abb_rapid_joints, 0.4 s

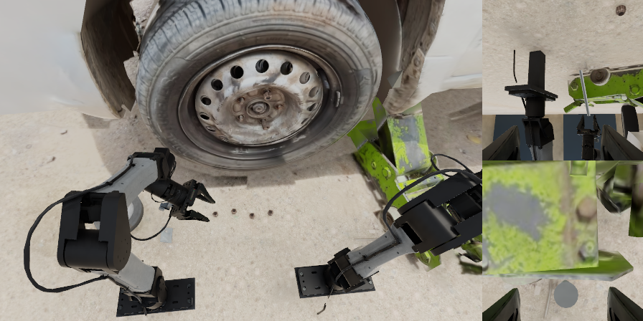R joints -71 103 75 -49 2 11, 120 -611 234, 4 -23 -97, -99 -14 -1, 59. L joints -8 93 55 -65 48 -74, 203 93 253, -26 -72 -65, 94 -33 -1, 55. Camera -103 7 993, 53 -3 -85, -9 -100 -2
T_ROB_R: MoveAbsJ [-70.8,103.1,75.2,-48.5,2.0,11.2], vmax, fine, tool0;
T_ROB_R: g_MoveTo 59.3;
T_ROB_L: MoveAbsJ [-8.3,93.2,55.1,-64.7,48.4,-73.7], vmax, fine, tool0;
T_ROB_L: g_MoveTo 54.7;

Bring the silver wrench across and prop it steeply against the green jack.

T_ROB_R: MoveAbsJ [-70.2,97.1,81.1,-63.0,2.4,12.2], vmax, fine, tool0;
T_ROB_R: g_MoveTo 59.6;
T_ROB_L: g_MoveTo 55.2;
